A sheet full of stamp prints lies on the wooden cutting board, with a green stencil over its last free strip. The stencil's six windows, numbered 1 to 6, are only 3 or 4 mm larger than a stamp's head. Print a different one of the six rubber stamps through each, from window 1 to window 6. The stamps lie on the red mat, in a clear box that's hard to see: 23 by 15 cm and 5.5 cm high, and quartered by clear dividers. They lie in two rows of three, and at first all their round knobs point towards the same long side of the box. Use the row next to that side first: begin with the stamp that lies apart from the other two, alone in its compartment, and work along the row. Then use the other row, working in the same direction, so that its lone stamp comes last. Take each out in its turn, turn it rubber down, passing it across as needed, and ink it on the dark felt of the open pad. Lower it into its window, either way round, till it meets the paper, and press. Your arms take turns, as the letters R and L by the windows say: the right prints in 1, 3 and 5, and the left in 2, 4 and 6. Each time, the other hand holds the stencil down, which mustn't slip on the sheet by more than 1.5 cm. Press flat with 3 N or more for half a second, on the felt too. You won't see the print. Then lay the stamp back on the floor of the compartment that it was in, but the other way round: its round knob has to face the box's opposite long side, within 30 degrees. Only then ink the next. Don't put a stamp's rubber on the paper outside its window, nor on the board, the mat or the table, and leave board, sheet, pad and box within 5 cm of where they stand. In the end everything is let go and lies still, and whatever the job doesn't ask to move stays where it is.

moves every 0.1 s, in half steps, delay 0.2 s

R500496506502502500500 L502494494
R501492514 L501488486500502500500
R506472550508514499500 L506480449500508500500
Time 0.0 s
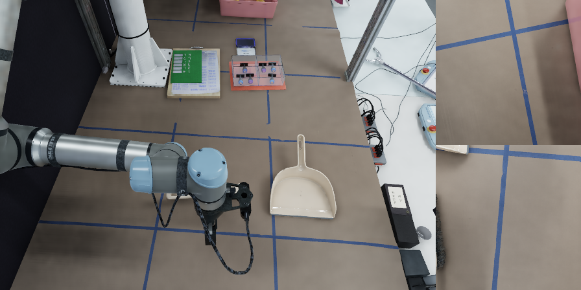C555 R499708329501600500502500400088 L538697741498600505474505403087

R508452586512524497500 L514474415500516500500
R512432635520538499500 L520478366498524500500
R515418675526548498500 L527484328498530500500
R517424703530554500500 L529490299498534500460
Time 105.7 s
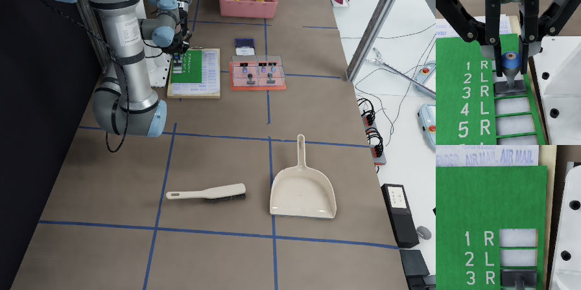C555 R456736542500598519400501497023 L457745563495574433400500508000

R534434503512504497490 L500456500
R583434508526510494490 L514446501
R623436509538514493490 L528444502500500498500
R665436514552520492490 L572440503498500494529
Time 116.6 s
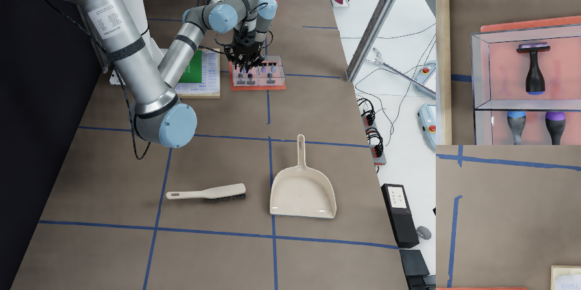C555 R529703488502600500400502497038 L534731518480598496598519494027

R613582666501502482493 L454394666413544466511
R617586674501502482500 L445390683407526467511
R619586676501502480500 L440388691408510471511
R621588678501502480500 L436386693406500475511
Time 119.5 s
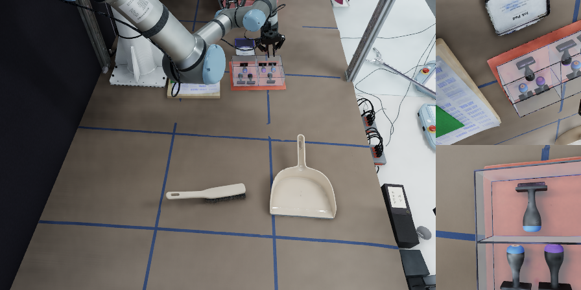C555 R569736543522598500402522499022 L520702566500565424593472476037

R518576499
R512554499
R508536499
R504520500500500502478
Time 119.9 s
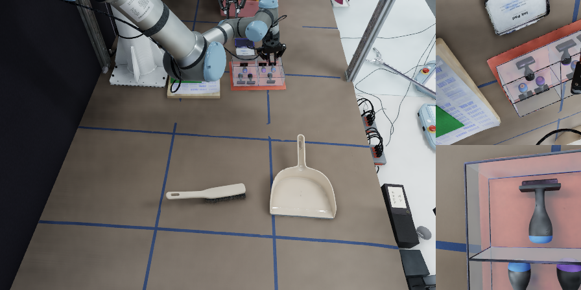C555 R572746542522598500402522499022 L520702566500565424593472476037

R502510500500500502478
R500506502500500502478
R500502502
R500500500500500500486
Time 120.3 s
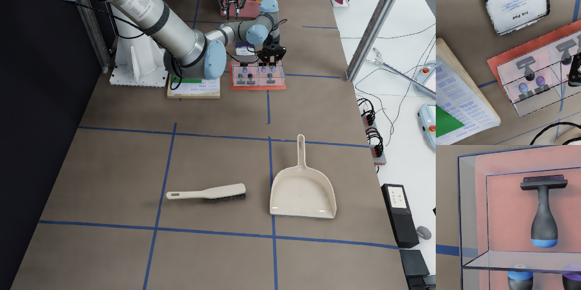C555 R572749542521598501402521499014 L520702566500565424593472476037

R502500498500500500486
R502500498500500500486
hold
R500494498
R498486496
R492454497
R486424497
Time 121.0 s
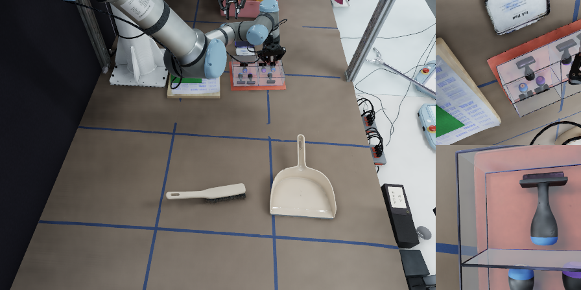C555 R572749543521598501402521499014 L520702566500565424593472476037

R480396495500498500490
R474376496
R466386495500474500490
R458402495502454498490
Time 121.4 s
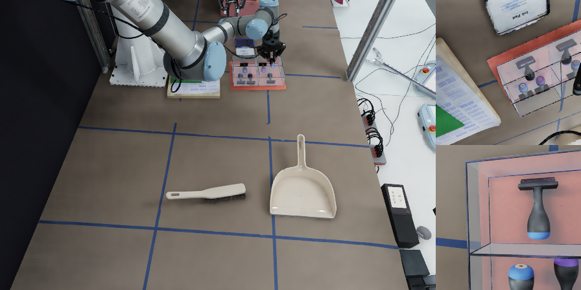C555 R570739543521598501402521499014 L520702566500565424593472476037

R442426496504414494490
R430446497505380490490
R418458498507352481490
R410464501508334473490
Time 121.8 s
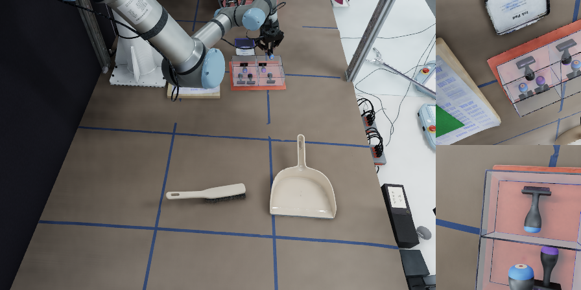C555 R564728543520598507405522476014 L520702566500565424593472476037

R402468501509324463490
R396470504511320455490
R396470504510320445490
R394470504511320435490
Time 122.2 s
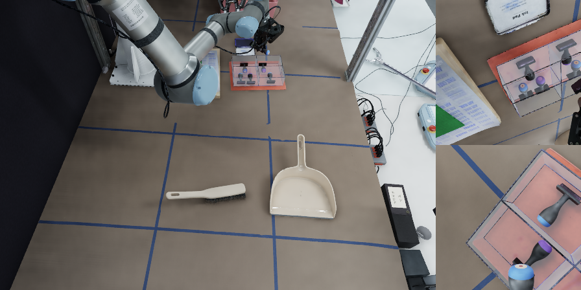C555 R554724543520595525445532423014 L520702566500565424593472476037

R394468504510324425490
R394468502512328417490 L500502498
R396468502513334407490 L498504478
R396468502515338399490 L497508458500498500500
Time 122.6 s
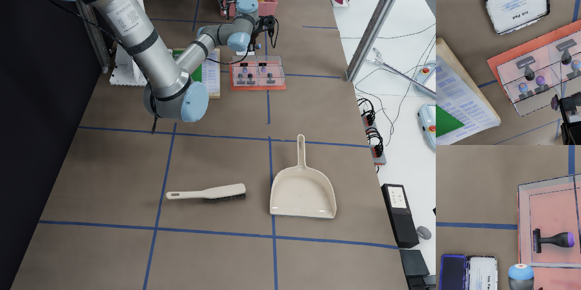C555 R541721543518588545521541411014 L520702566500565424593472476037

R398468502514348393490 L495512434
R400468501516356389490 L494514414500496502500
R412472503515380399490 L493512426
R426476501514402413490 L494508442
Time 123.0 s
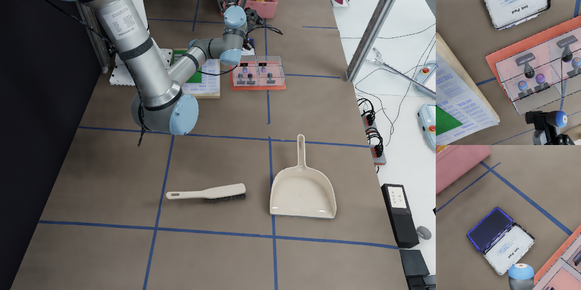C555 R529717544517577562584522451014 L520703561501565424593472476037

R448482500509432437490 L495506464
R466488501505458458490 L499504480
R480492499502476476490 L499502490
R488496499501488488490 L500502494
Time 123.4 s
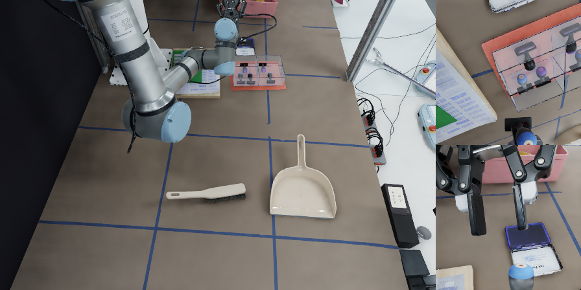C555 R521715544515568572599492487014 L519703554501565424593472477037

R494496500502494494490
R496498500
R496498500
hold
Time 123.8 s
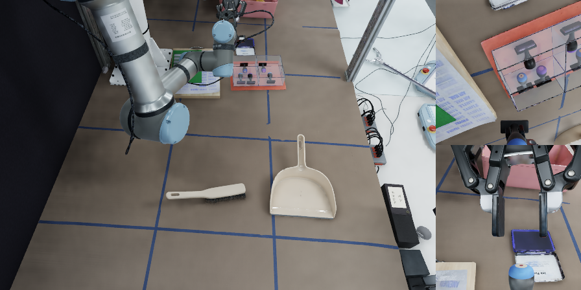C555 R520715544515567573599486492014 L519704553501565424593472477037

hold
hold
hold
hold
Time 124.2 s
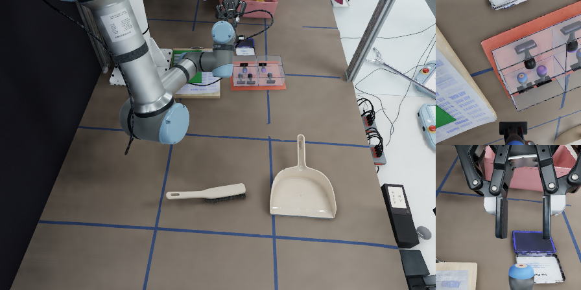C555 R520714544515566574599486493014 L519704553501565424593473477037

L498502496504500500500
L497504492506498500500
L496516476506498500500
L497526460
L498536452
L500544448
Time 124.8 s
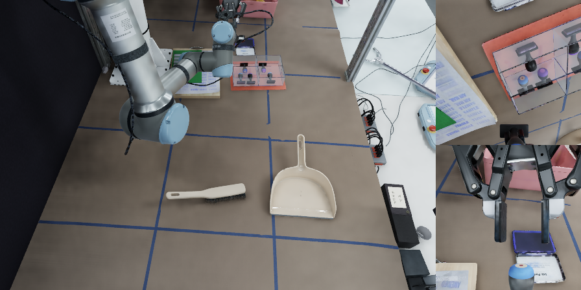C555 R520714544515566573599486492014 L519705552501567426594473478037

L501538458
L500528468
L499516480500502500462
L499508488500502500462
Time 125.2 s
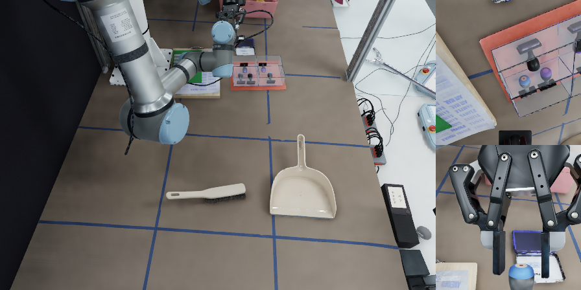C555 R520714544515566573599486492014 L519710546502567426594473478037

L500504494500502500462
L500500496
L500500498500500500476
L500498498500500498477
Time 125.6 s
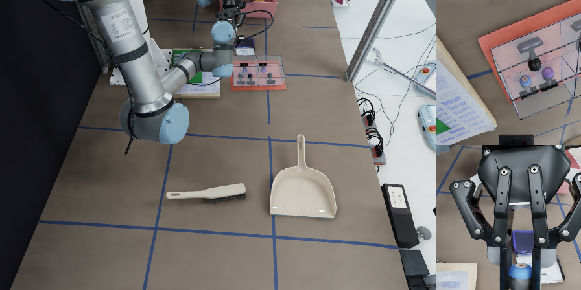C555 R520715544515566573599486492014 L519711545501568426594473477023

L500498498500500498476
L500498498500500498477
R500498500500500500515
R500498500500500500515
R500494496500500500515
R497490492500500500515
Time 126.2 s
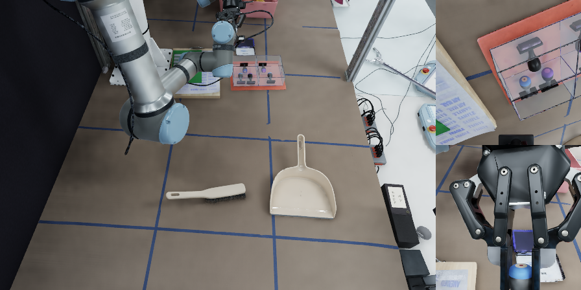C555 R520715544515566573599486492014 L519711545502568426593473477023

R494476472500500500514
R492466452
R492474420
R492486396
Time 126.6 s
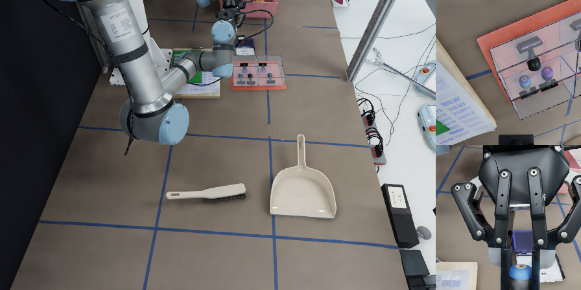C555 R520713542515566573599486492028 L519711545502568426593473477023

R493496406
R494502424
R496502450
R498502472
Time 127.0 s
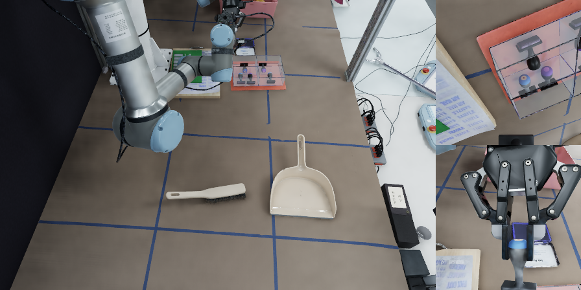C555 R519712532515567573599486493029 L519711545502568426593472477023

R499500484
R499498492
R500498496
hold
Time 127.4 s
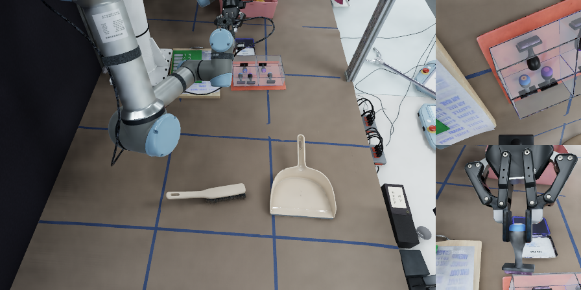C555 R518712528515567573599486493029 L519711545502568426593472477023

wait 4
L502502506502498502490
L505504512506498504490
L521512545519492509490
L538518575533486514490
R500500500500500500471 L561528620550476520490
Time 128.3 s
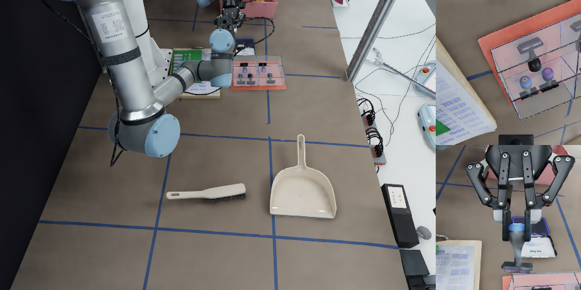C555 R518712528515566573599486492029 L519712546501569428594474477023

R500500500500500500471 L578538655566468523490
R494502500500500500471 L590544680576462524490
R486506503 L595546696582458524490
R452516508498500504481 L590548688578458520490
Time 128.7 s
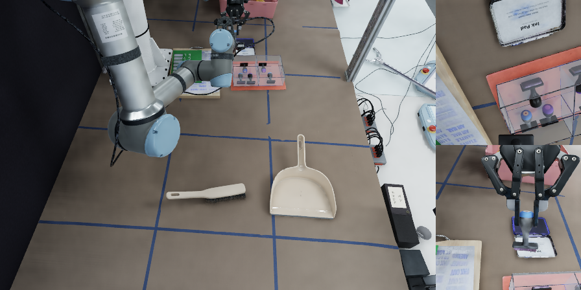C555 R518712528515566573599486492019 L527716560502583445597486482023

R417528512497500508500 L581548676571460517490
R371544518493500513500 L562558634555468512490
R335556522491500515500 L545566597539476507490
R307566524489500517500 L528574558524486504490
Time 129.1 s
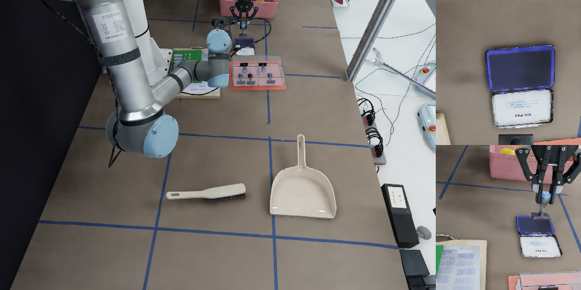C555 R512714529514567573599488492000 L537723582501597474600498497023

R291570525489500517500 L519582535514492503490
R295574525489502517500 L509570517506496502490
R305574524489502517500 L502556506
R345580517491502513500 L502536500
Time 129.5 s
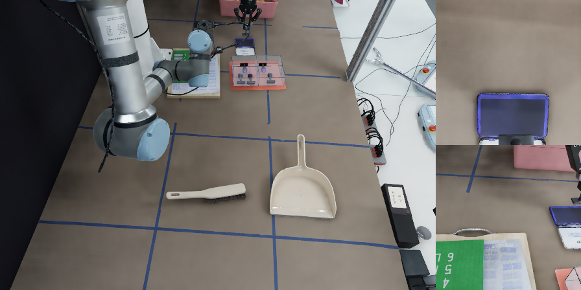C555 R490722532509571570600494493000 L541732589500599484600500503023

R383586513493500511500 L500522498
R424588508494500506500 L500512498
R454590503 L500506498
R474574502
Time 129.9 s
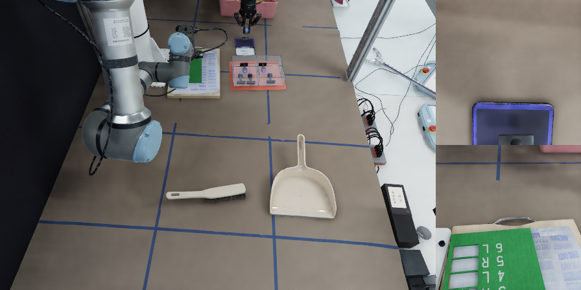C555 R472731534506574567600499492000 L541736590500599484600500503023

R486556501
R492536501
R496522500
R496512500
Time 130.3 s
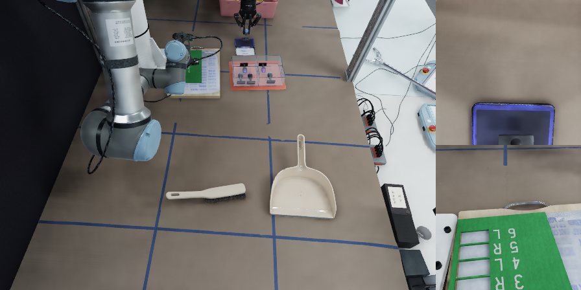C555 R469739534505574566600500492000 L541736589500599484600500503023

R498506502
R498504502
R498504502
R498502500
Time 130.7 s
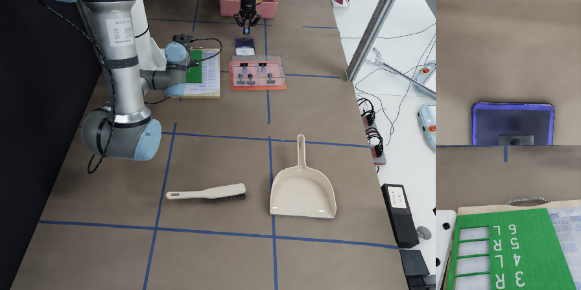C555 R469741535505575566600500492000 L541736589500599484600500503023

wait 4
L498502500
L496506500
L496518500
L496530500
L496534502
L496534504
L496526506
L496518506
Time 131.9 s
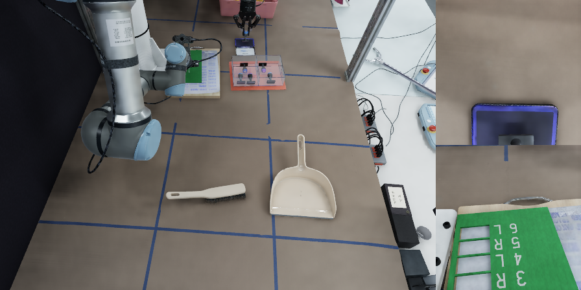C555 R469741534505575566600500492000 L540739589500599484600500503023

L498512506
L498508506
L498508506
L498508506
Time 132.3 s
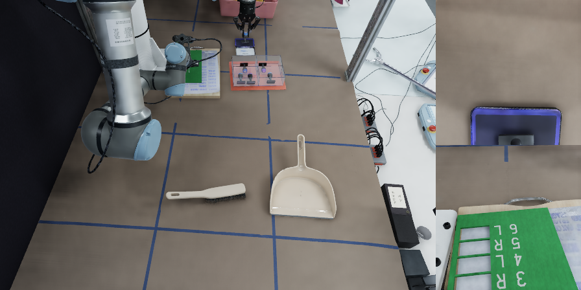C555 R469741534505575566600500492000 L540741589501599483600500503023

L498508506
L498508506
L498508506
L498506506
L498506506
L498506506
L498506506
L498506506
L498506506
L498500506
L498492506
L498466506
L498440506
L484430497
L471428488
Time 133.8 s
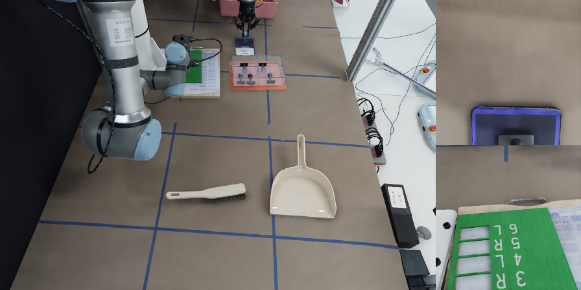C555 R469741534505575566600500492000 L540739589500599484600500503023

L429448467
L394464448
L352482427
L325490413
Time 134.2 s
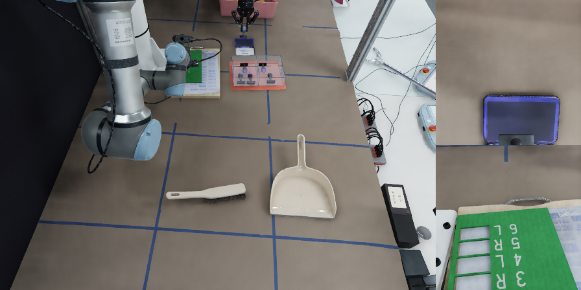C555 R469741534505575566600500492000 L535731587500599484600500503023

L308496404
L298496399
L294498397
L292498395
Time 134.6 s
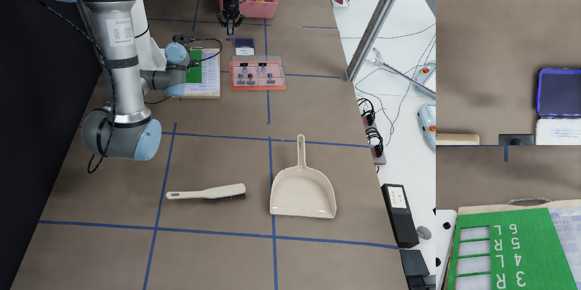C555 R469741534505575566600500492000 L514730576500599484600500503023

R498506500 L292496395
R498512500 L290496393
R498520500 L292496395
R498528500 L294496397
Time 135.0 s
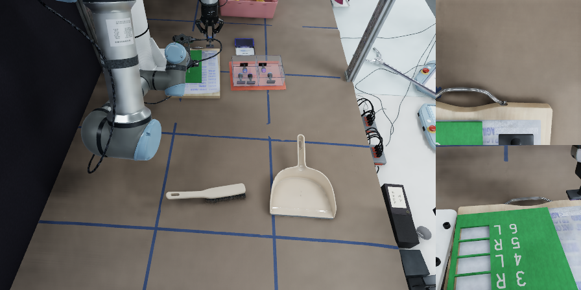C555 R469741534505575566600500492000 L489730563500599484600500503023

R498528500 L319498409
R498526498 L344500421
R498518498 L387510442
R496512498 L425522461
